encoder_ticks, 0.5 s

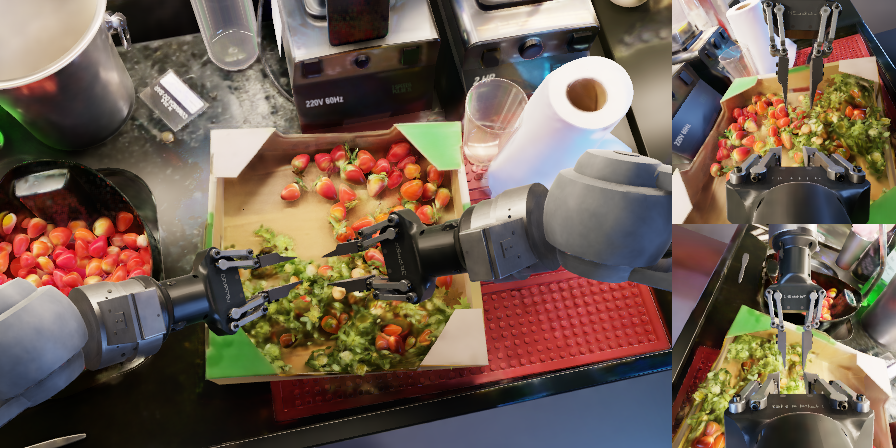R joints -126 -29 80 122 56 -12 -26, 409 -47 130, 24 71 -66, 94 0 34, 28. L joints 143 31 -88 -115 -55 7 22, 430 -4 91, 20 -78 -59, -95 -1 -31, 26. Camera 229 -10 755, 35 -8 -94, -25 -97 -1
612,1714,2960,3434,2686,1917,1751,28,3681,2401,1049,739,1418,2124,2300,26

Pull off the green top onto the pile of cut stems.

612,1714,2960,3434,2686,1917,1751,28,3642,2661,995,950,1088,2522,2210,31
